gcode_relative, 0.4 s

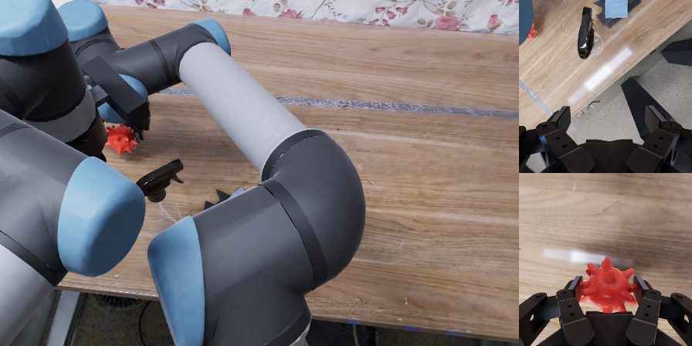R 591 339 67, 1 1 -100, 12 -99 -1, 57. L 334 252 302, 2 2 -100, -66 -75 -2, 85. Camera 13 8 877, 54 5 -84, 10 -99 0

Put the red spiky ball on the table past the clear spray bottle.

T1 G91 G1 X-29.1 Y44.4 Z-4.1 A0.0 B-0.3 C3.5 S17.7
